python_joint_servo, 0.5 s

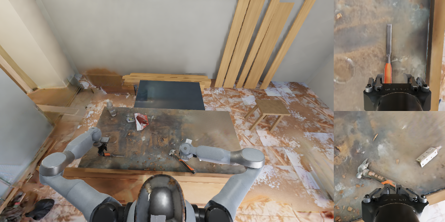R joints -152 -47 99 117 159 6 74, 431 -161 146, 28 -9 -96, -32 -95 0, 14. L joints 143 25 -73 -73 -18 5 61, 466 515 76, -1 1 -100, -100 -1 0, 53. Camera -52 -9 1251, 66 0 -75, 3 -100 2
right.servo_j([-2.651, -0.819, 1.723, 2.047, 2.769, 0.103, 1.292])
right.gripper.move(0.014)
left.servo_j([2.489, 0.440, -1.270, -1.282, -0.317, 0.085, 1.070])
left.gripper.move(0.053)

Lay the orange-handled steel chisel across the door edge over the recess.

left.servo_j([2.544, 0.485, -1.270, -1.194, -0.326, 0.028, 1.044])
left.gripper.move(0.052)
